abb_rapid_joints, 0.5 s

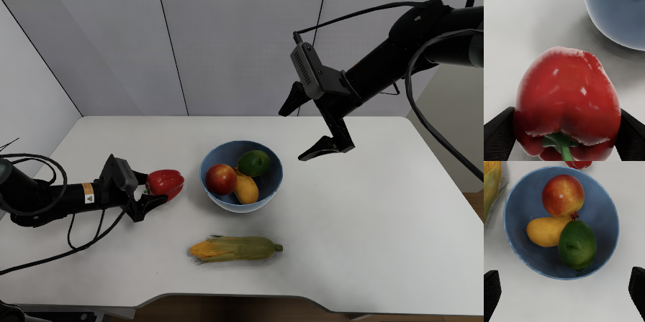R joints 10 98 -74 40 65 -116, 328 -110 226, 3 62 -79, 92 28 26, 99. L joints 12 114 -24 66 -54 -7, 304 209 58, 52 -63 -58, -76 -65 2, 71. Camera -1 -20 523, 65 3 -76, 2 -100 -2
T_ROB_R: MoveAbsJ [9.6,98.0,-74.1,40.3,65.3,-116.2], vmax, fine, tool0;
T_ROB_R: g_MoveTo 99.1;
T_ROB_L: MoveAbsJ [11.6,113.9,-23.7,66.2,-54.1,-6.7], vmax, fine, tool0;
T_ROB_L: g_MoveTo 71.2;

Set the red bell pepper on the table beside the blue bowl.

T_ROB_R: MoveAbsJ [9.5,97.7,-73.8,40.3,65.5,-116.2], vmax, fine, tool0;
T_ROB_R: g_MoveTo 99.8;
T_ROB_L: MoveAbsJ [11.8,120.3,-24.5,62.2,-56.7,-0.1], vmax, fine, tool0;
T_ROB_L: g_MoveTo 99.8;
